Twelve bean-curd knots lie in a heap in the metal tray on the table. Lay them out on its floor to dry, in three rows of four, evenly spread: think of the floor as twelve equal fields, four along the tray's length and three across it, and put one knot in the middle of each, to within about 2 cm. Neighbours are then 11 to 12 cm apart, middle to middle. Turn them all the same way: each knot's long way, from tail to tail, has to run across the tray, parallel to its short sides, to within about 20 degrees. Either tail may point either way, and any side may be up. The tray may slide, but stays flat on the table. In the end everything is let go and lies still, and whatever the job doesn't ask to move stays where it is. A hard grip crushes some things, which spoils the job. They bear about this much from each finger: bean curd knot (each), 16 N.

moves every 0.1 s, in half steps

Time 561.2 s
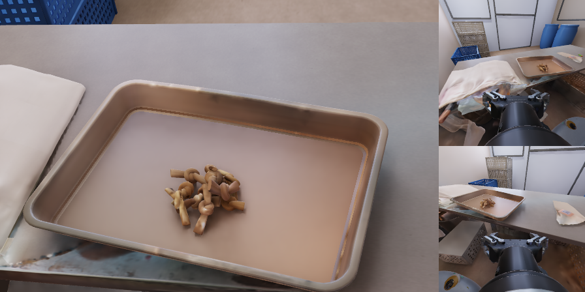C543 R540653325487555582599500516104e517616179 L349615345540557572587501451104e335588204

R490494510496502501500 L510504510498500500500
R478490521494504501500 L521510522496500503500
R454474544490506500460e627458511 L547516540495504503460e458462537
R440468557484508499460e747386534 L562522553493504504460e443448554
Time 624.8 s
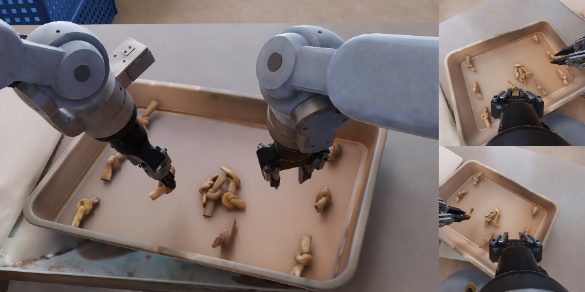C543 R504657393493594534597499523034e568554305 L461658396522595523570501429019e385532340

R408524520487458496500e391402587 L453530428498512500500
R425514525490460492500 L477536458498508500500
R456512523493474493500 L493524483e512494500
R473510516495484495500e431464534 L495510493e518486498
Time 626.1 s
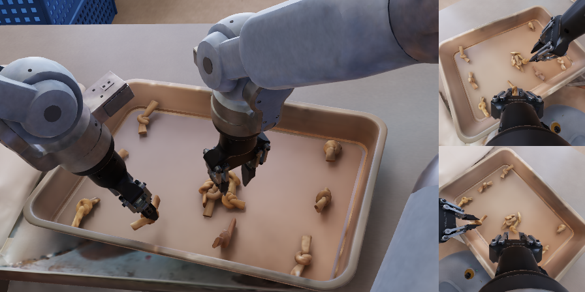C543 R487661397488596524588499548034e544538321 L456663389523595521567500426019e382530339

R494514511500496500500 L500518498
R486528523500492500500 L500538498
R485540515498492500500e458506525 L498542498
R490542510e456500523 L496530501
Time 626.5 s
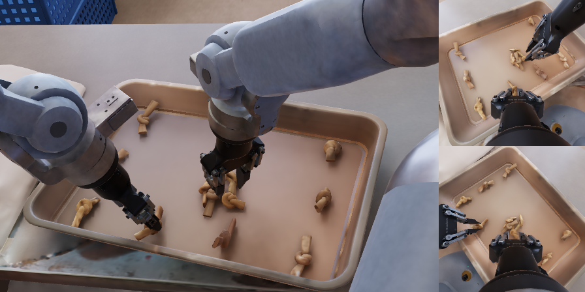C543 R484667400486596523585500552034e540540324 L456669388523595521567500425019e383533340

R499534506 L497514505
R499526504 L496506503
R496516499500500500495e481496508 L499502504500500500516
R498508498500498500495e483490505 L498502502500500500516
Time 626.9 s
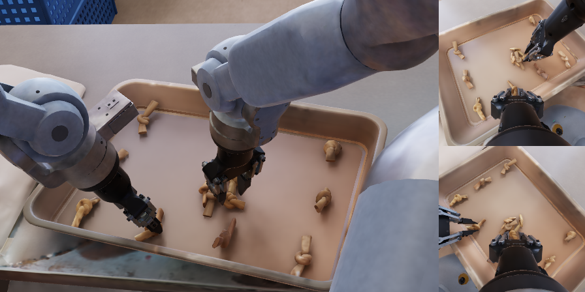C543 R484671401487596523586499552032e536541326 L456670388523595521567500426027e383534341

R498500498500498500494 L498500502500500500512
R500500498500500500494
R500500498500500500494
R500500500500500500494
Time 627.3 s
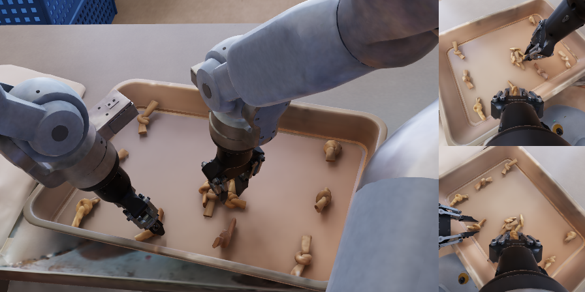C543 R484671400487596523585499552025e535540326 L456670388523595521567500425034e383534341

R500500500500500500494
R500500500500500500494
R500500500500500500494
R500500500500500500495
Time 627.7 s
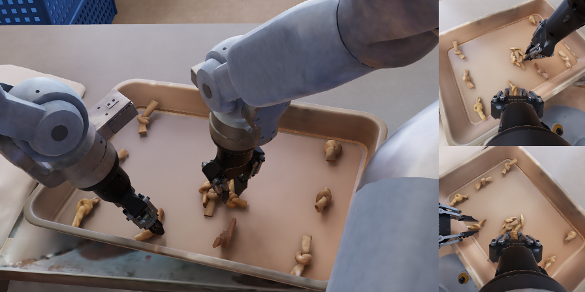C543 R484671400487596523585499552022e535540326 L456670388523595521567500426034e383534340

R498500500500500500495
R512492489500500500507 L500482500
R524486479 L500462500
R524456487500516500500 L488434523504496497500
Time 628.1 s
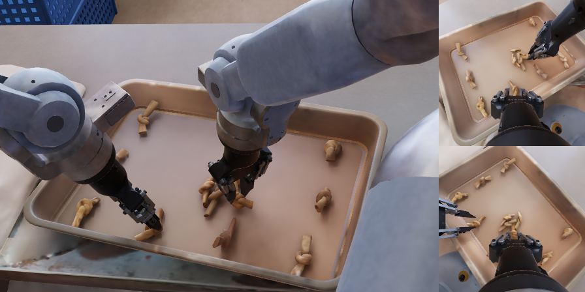C543 R488669398488596523587499549022e537537324 L455666389523595521567500426034e381532339

R512432500500534500500e492442479 L476420542505492495500
R509438537502546500500e471460496 L453438573507486495500
R521464565502554498500 L441466591507484495500e479488488
R528486580500558500500 L426484600507482495500e487498495
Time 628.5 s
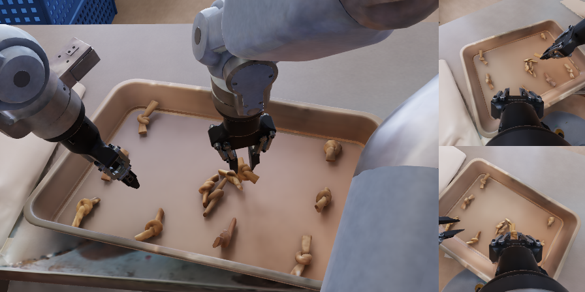C543 R492659406497597526599499515022e534534324 L446656403525593526573499432034e375528336

R527494586502558500500e493568528 L425484605509482494500
R530500588502558500500e538636527 L429484602509482494500
R521504584501560504500 L433488595509484494500
R520514580499562506500 L451492569507490496500
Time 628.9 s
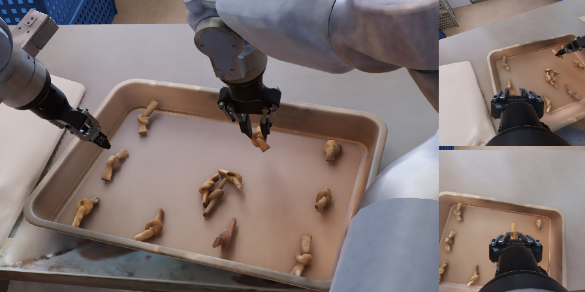C543 R498658423510596525596497473022e534555330 L432653422526590534580500441034e372530336

R518518580501560506500 L465494548504492499500e511500504
R515530554501546504500 L486496523e521492502
R514534530500532502500 L494496511
R509524513500516502500e478540504
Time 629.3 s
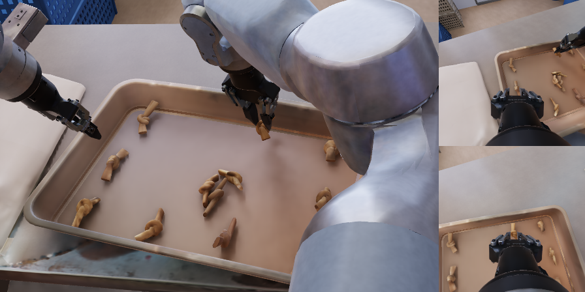C543 R501663433516596523585499447022e523569334 L429653426525590536582500443034e374530336

R503510504e498524498
hold
hold
R504502497
